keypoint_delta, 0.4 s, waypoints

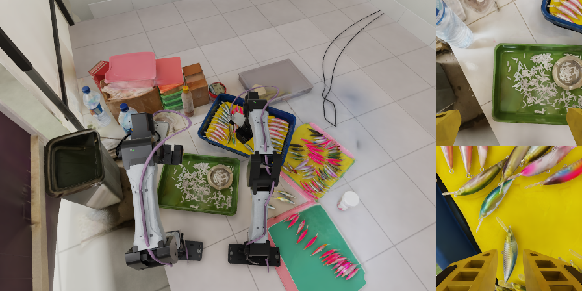R 129 876 546, -9 99 9, 70 0 72, 23. L -182 686 364, 1 89 45, 100 1 -5, 94. Camera 994, 1 87 50, 100 -1 0

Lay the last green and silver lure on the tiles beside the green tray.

R501539499498501493504501500 L500500500505500500496500500
